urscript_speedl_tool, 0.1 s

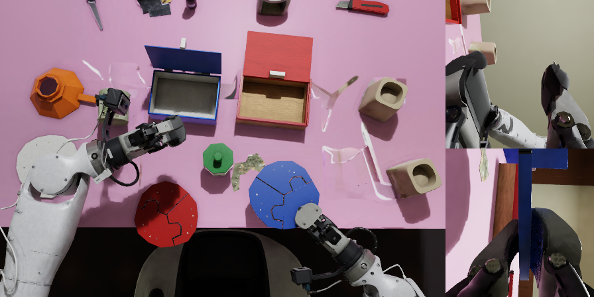R 171 854 11, -72 7 69, -5 -100 5, 7. L -88 741 177, 91 -1 42, -1 -100 0, 38. Camera 925, 0 98 17, 100 0 0

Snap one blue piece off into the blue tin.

speedl(in_tool([-0.021, 0.066, 0.111, 0.00, 0.00, 0.00]), a=5) # right
rq_move(255) # right
speedl(in_tool([0.000, 0.000, 0.000, 0.00, 0.00, 0.00]), a=5) # left
rq_move(173) # left
